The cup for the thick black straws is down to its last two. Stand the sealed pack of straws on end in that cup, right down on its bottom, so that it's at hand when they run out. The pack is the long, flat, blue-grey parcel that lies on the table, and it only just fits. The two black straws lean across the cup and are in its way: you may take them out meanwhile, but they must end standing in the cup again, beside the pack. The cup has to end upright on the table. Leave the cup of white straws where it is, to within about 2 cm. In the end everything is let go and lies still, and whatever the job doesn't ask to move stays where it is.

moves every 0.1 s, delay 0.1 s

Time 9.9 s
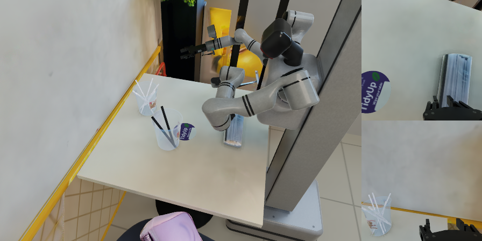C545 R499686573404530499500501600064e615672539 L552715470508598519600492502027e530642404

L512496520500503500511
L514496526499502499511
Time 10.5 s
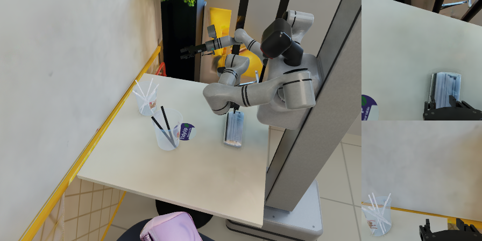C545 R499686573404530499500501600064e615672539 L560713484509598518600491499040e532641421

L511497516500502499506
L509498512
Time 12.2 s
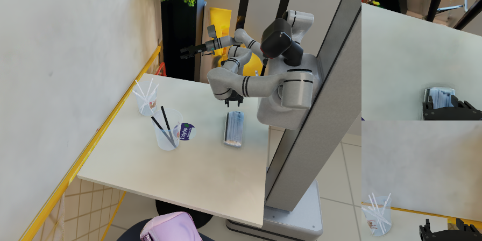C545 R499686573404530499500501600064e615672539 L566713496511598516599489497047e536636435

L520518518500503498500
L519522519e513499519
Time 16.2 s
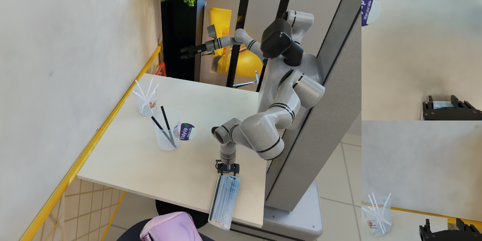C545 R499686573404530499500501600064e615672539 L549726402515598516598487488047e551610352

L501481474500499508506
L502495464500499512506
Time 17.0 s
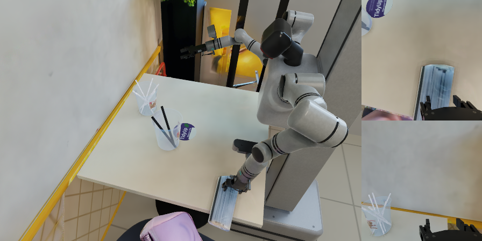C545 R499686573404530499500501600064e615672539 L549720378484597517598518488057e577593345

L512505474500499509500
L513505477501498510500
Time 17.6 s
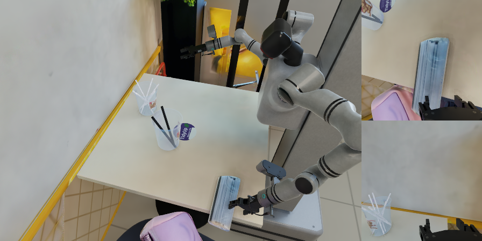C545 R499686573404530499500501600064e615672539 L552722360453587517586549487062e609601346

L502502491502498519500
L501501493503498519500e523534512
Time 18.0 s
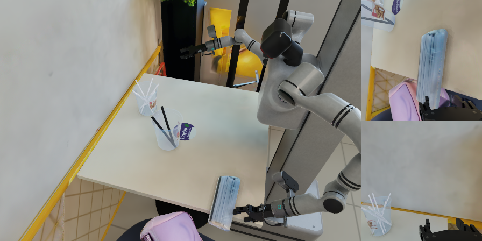C545 R499686573404530499500501600064e615672539 L554723354432571517570570488062e622614352

L498500497502499515500
L498500499502500512500
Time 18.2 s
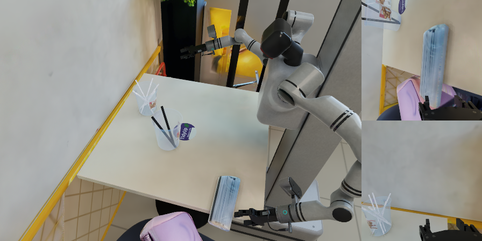C545 R499686573404530499500501600064e615672539 L554723352424562517561578489062e624622354

L498500498502500512500
L498500497502500512500
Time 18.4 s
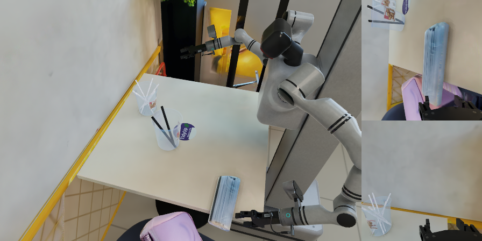C545 R499686573404530499500501600064e615672539 L554723351419556517555583490062e624628356

L498500499502500513500e487539509
L497499501501500509500
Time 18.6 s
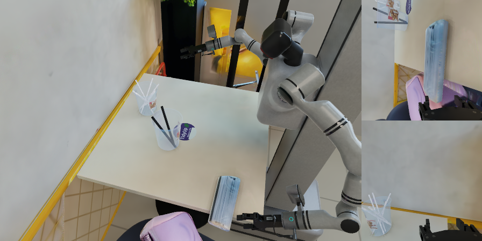C545 R499686573404530499500501600064e615672539 L554723349414549517548587490062e623635357

L495499504501501504500
L498499502
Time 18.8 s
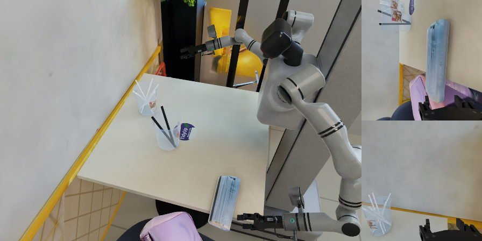C545 R499686573404530499500501600064e615672539 L554723349412544518543590490062e620640358

hold
hold
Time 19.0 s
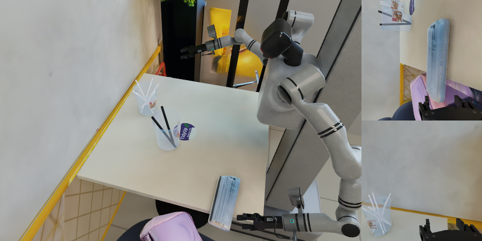C545 R499686573404530499500501600064e615672539 L553723349412544518543590490062e620640358

hold
hold
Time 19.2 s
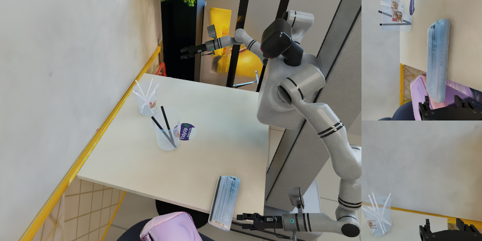C545 R499686573404530499500501600064e615672539 L553723350412544518543590490062e620640358

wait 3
L486506503
L473512505
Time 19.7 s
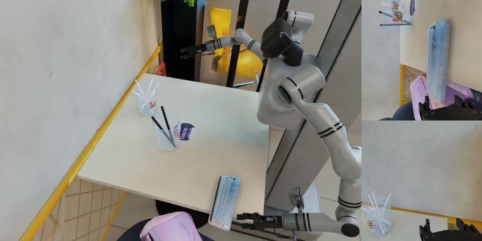C545 R499686573404530499500501600064e615672539 L553723350412544519543590490062e620641358

L470512505
L474512504
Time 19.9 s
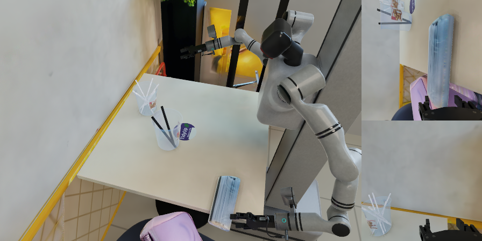C545 R499686573404530499500501600064e615672539 L547726352412544519543590491062e618642358

L477511504
L478510504
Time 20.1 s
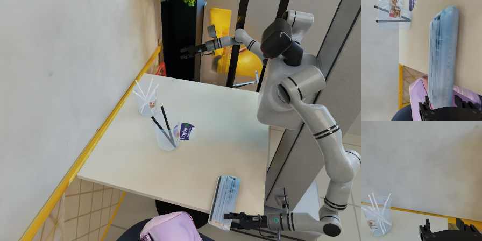C545 R499686573404530499500501600064e615672539 L542728353412544519543590491062e615644358

L487503502500500500490
L495497500500500500490
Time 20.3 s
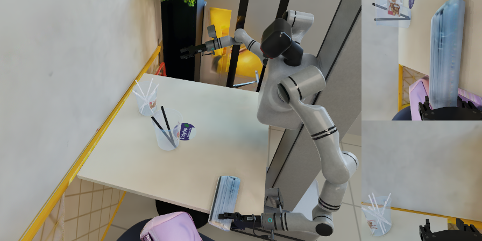C545 R499686573404530499500501600064e615672539 L538730354412543519542590491060e614645357

L500494497499500499481
L501493496499500499486
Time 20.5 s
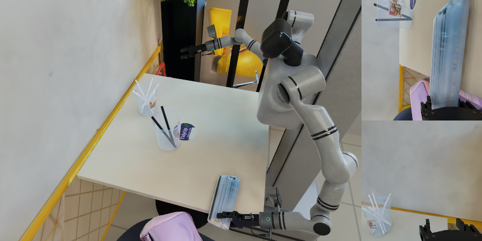C545 R499686573404530499500501600064e615672539 L537729355412543520542590491051e614644357

L502493496499500500479
L501493496499499500483
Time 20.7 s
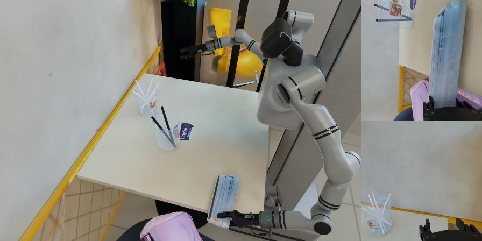C545 R499686573404530499500501600064e615672539 L537728354412544520543590491042e615643356

L500487497498501502481
L501481496497503504483
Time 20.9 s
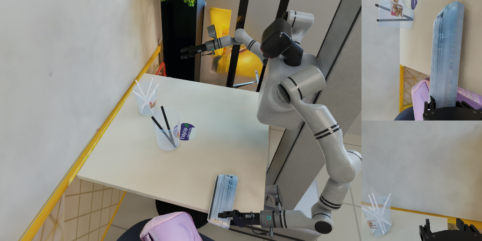C545 R499686573404530499500501600064e615672539 L537726354412543520542590490038e616641356

L500471499495505507483
L498464502494507509483
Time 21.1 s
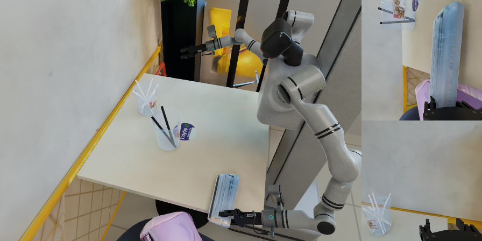C545 R499686573404530499500501600064e615672539 L537721354411540521538591487038e616639355

L493465508493509510490
L488469513491510511490
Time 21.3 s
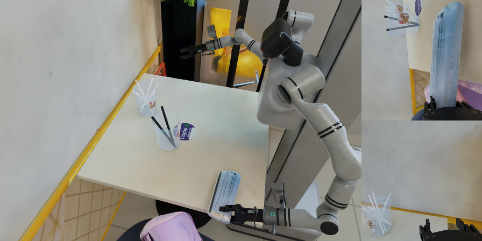C545 R499686573404530499500501600064e615672539 L536714355410535524531593480038e617637355

L484471520492510513490
L482472523492510513490
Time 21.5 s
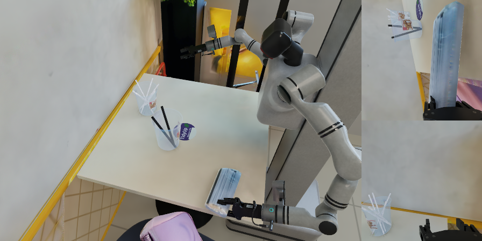C545 R499686573404530499500501600064e615672539 L533708359409529529521594472038e617636354

L480472525492510513490
L480472525491511513490
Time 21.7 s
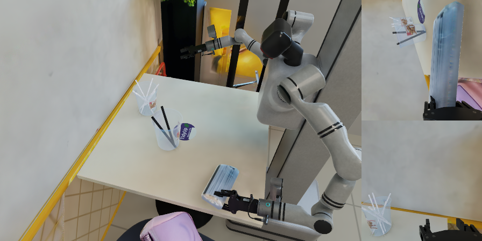C545 R499686573404530499500501600064e615672539 L529702364409522534510593465038e617636354

L480472524491511513490e486497491
L480472525492511513490e483497490
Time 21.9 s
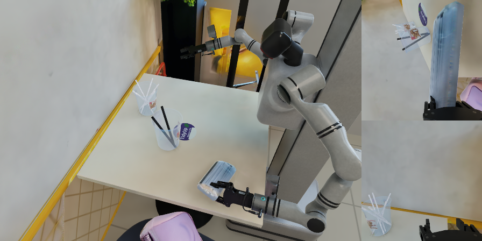C545 R499686573404530499500501600064e615672539 L525697369410516540498591458038e615636353

L479472524492511513490
L480471525491511514490
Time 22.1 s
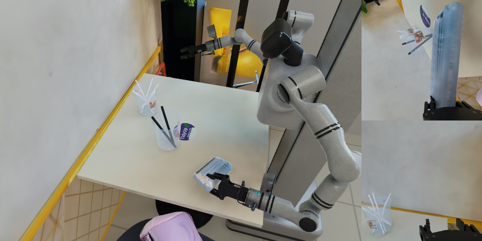C545 R499686573404530499500501600064e615672539 L521691375412510546486587454038e612636351

L480471525491511514490
L480472525492511513490
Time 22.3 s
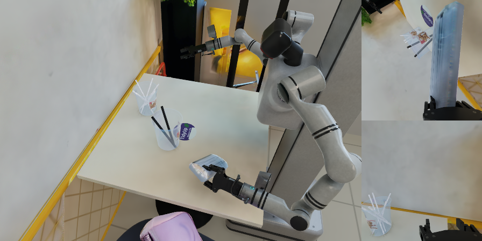C545 R499686573404530499500501600064e615672539 L517686380415505553473582450038e609636350

L480472525492511513490e475493489
L481473525491511513490e472491489
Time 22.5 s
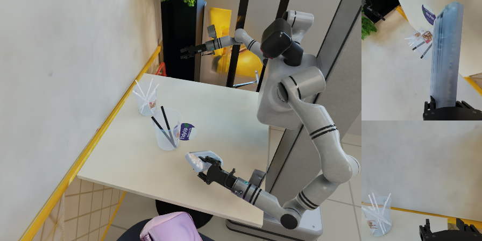C545 R499686573404530499500501600064e615672539 L513680386419500559461576447038e605635348

L480471524491512513490
L480470524491511513490
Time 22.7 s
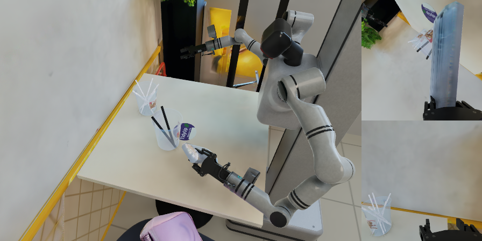C545 R499686573404530499500501600064e615672539 L509675391425497566450568446038e599634346

L481469524491511514490
L482470524491511514490
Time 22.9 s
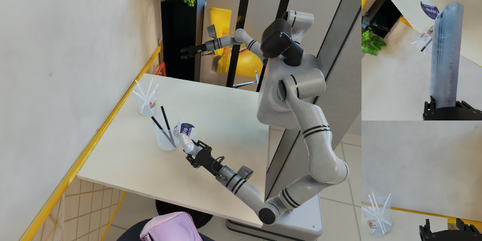C545 R499686573404530499500501600064e615672539 L505668396431494572440559447038e595632345

L483468523491511513490
L483467522491511513490e467480494
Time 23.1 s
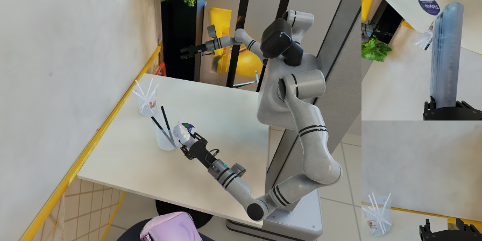C545 R499686573404530499500501600064e615672539 L502662401437492577430550448038e589631344

L483466521490511514490e465477496
L483464521491511514490
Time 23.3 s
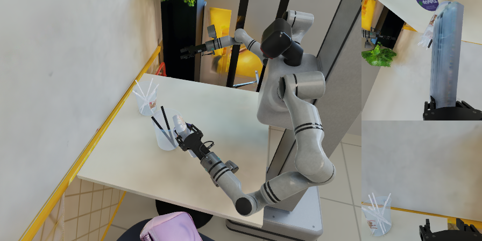C545 R499686573404530499500501600064e615672539 L499656406444492583422539451038e583627343

L484463521491511514490
L485463521490511514490
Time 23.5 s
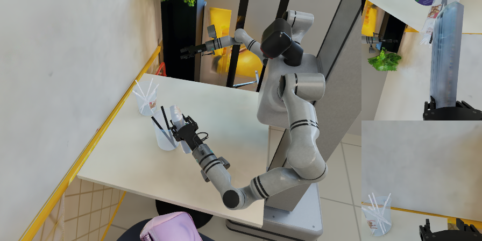C545 R499686573404530499500501600064e615672539 L495649410452492587415528455038e577623343

L485462520491511514490
L485463521491512514490e464476509
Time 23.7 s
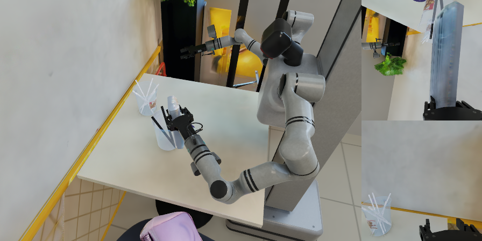C545 R499686573404530499500501600064e615672539 L492642414459494591410517461038e570619343

L491477513494507509490e476482507
L497488505498502503490
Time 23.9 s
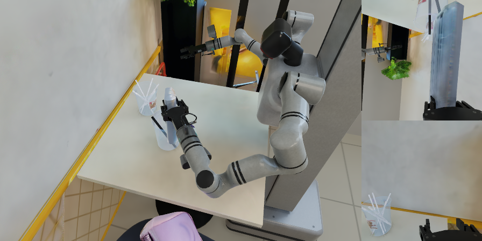C545 R499686573404530499500501600064e615672539 L489636418466496594406507467038e564616345

hold
hold
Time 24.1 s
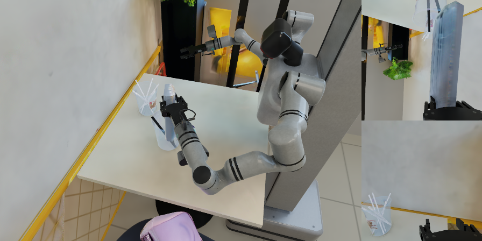C545 R499686573404530499500501600064e615672539 L489634419468497595405506468038e563614345

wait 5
L500501515501502500490
L500502530501504500490
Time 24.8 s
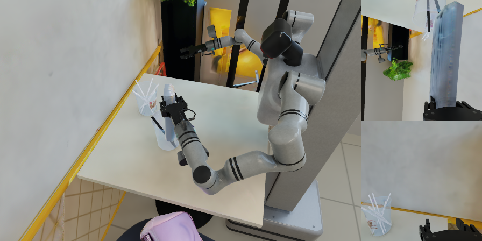C545 R499686573404530499500501600064e615672539 L489634419468497595405506468037e563614345

L501501526501504500490
L500501525501503500490
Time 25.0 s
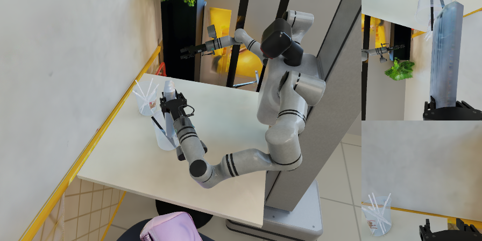C545 R499686573404530499500501600064e615672539 L489635425470497595405507471037e561615346

L500502532501504500490e485499507
L501500526501504500490e486496507
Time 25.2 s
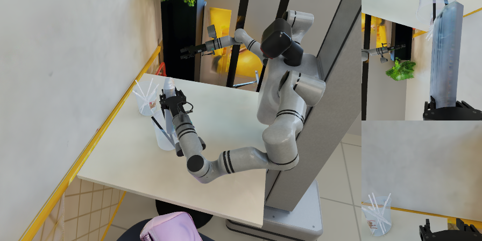C545 R499686573404530499500501600064e615672539 L489635430472496596404507473037e559615347

L499498526501503500490
L499500532501503501490
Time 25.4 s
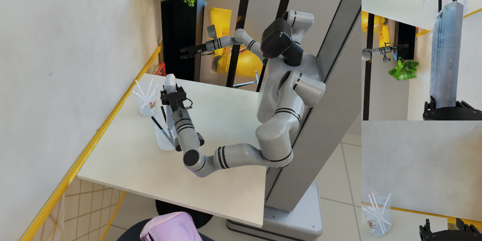C545 R499686573404530499500501600064e615672539 L489636436475496597403507475037e556615349

L502501525501503500490
L501505520501503500490
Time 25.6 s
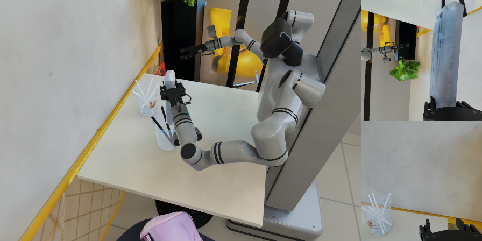C545 R499686573404530499500501600064e615672539 L489636442477495597403507477037e554616350

L500510522501503500490
L501516518e486509510
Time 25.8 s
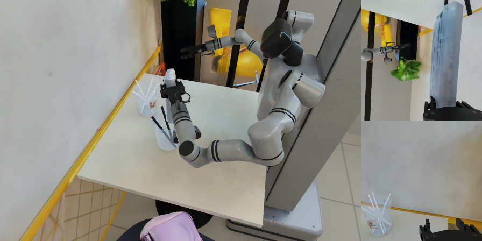C545 R499686573404530499500501600064e615672539 L489637445478495597403508479037e552618351

L500519510e489508509
L500520505
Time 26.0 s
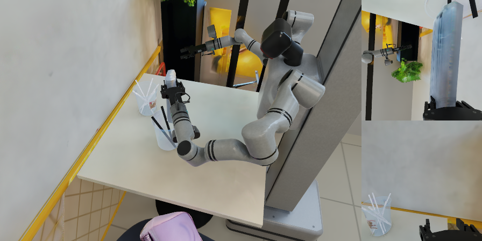C545 R499686573404530499500501600064e615672539 L489641448479495598402507479037e550620353

L501521504
L502525502
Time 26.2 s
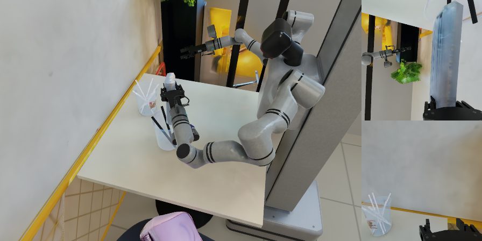C545 R499686573404530499500501600064e615672539 L489646449479495598402507479037e549622354

L502524502
L502525503
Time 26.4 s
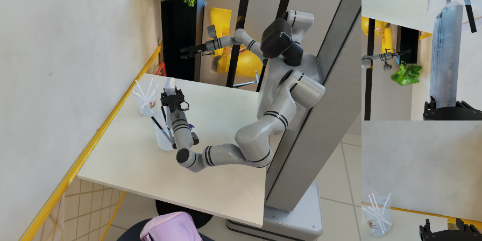C545 R499686573404530499500501600064e615672539 L489651449479495598402507479037e548626356

L501527503e491517514
L501528503e490517516
